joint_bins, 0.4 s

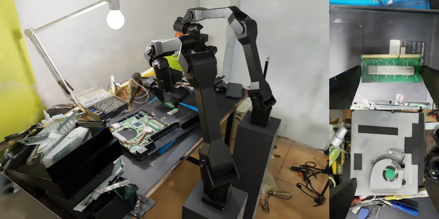R joints -16 115 104 -75 22 77, 365 -399 135, -5 -37 -93, -100 7 3, 79. L joints -35 118 97 -62 14 64, 323 -45 83, -4 -27 -96, -99 17 0, 66. Camera -144 737 594, 45 -73 -51, -85 -53 0

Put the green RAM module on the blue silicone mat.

128 128 128 128 128 128 236 79 155 163 136 118 66 182
